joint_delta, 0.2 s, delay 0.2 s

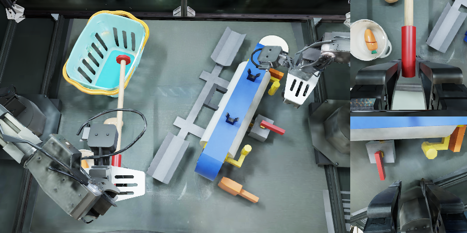R joints -15 -27 44 -2 72 11, 63 -276 139, 1 1 -100, 90 -45 0, 29. L joints -36 11 -2 15 94 -131, -174 151 197, 32 1 -95, 4 -100 0, 20. Camera -280 9 855, 36 2 -93, 2 -100 -1

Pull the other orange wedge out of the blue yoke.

R339529484500489348501 L438547454510502534480
